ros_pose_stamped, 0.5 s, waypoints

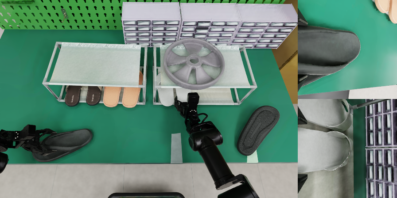R 656 -195 27, 90 3 -43, 3 -100 0, 83. L 390 445 41, 15 -68 -72, -98 -22 -1, 81. Camera 153 1 969, 46 0 -89, 2 -100 1
right_pose: {position: {x: 0.6565, y: -0.1952, z: 0.0269}, orientation: {x: -0.845, y: -0.013, z: -0.535, w: 0.011}}
right_gripper: {position: 0.0830}
left_pose: {position: {x: 0.3903, y: 0.4453, z: 0.0410}, orientation: {x: 0.721, y: -0.581, z: 0.295, w: 0.234}}
left_gripper: {position: 0.0810}

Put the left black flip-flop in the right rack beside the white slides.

right_pose: {position: {x: 0.5724, y: -0.1724, z: 0.0793}, orientation: {x: -0.833, y: -0.136, z: -0.529, w: 0.084}}
right_gripper: {position: 0.1037}
left_pose: {position: {x: 0.3967, y: 0.4131, z: 0.0851}, orientation: {x: 0.697, y: -0.612, z: 0.279, w: 0.249}}
left_gripper: {position: 0.0396}
